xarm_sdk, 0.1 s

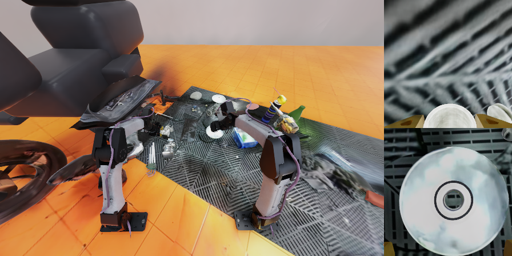R 491 -188 118, 48 13 -87, 25 -97 -1, 71. L 524 228 23, 36 -31 -88, 89 -15 42, 31. Camera 1 0 700, 64 -1 -77, -1 -100 1
right.set_servo_cartesian([491.3, -188.5, 118.2, -179.5, -29.8, 14.3])
right.set_gripper_position(636)
left.set_servo_cartesian([524.5, 228.5, 22.9, 154.2, 12.8, 74.1])
left.set_gripper_position(284)

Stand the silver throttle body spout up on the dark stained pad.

right.set_servo_cartesian([491.2, -188.5, 118.0, -179.5, -29.8, 14.3])
right.set_gripper_position(627)
left.set_servo_cartesian([523.6, 221.5, 59.4, 153.8, 12.4, 74.0])
left.set_gripper_position(0)
